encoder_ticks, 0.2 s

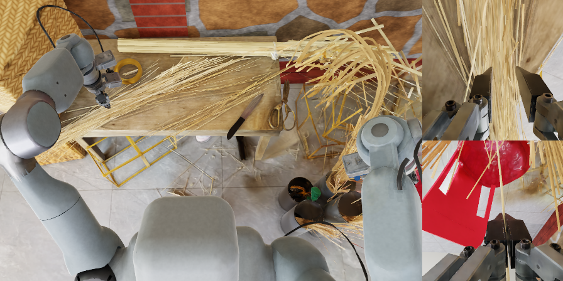R joints -35 -78 11 121 35 9 -77, 204 -504 761, 3 -57 -82, 100 10 -3, 3. L joints 106 71 -35 -78 -85 23 56, 541 317 497, 0 -1 -100, -90 -45 0, 23. Camera -8 -36 1572, 35 0 -93, -2 -100 -1
1652,1159,2179,3419,2450,2151,1166,3,3252,2861,1653,1163,1081,2312,2686,23

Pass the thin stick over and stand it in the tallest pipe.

1625,1175,2128,3413,2417,2134,1202,0,3252,2861,1653,1163,1081,2312,2686,24
